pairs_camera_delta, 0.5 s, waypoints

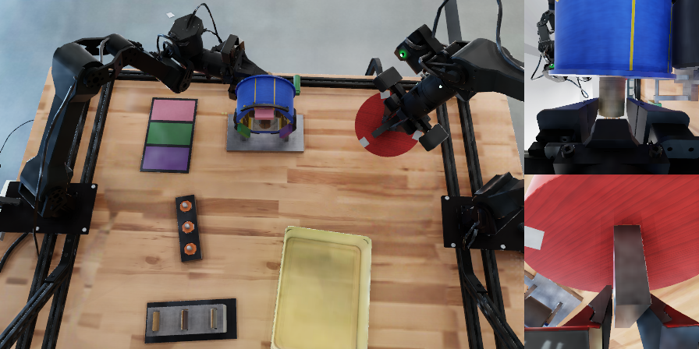R 273 -108 830, -28 31 91, 59 80 -9, 14. L 2 -216 874, 93 32 -14, 2 36 93, 30. Camera 863, -1 -37 -93

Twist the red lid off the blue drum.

R: position x=+47 y=-34 z=+32 rotation rx=-15.7 ry=-7.1 rz=+15.3 grip=-14 | L: position x=+0 y=+0 z=+0 grip=-30
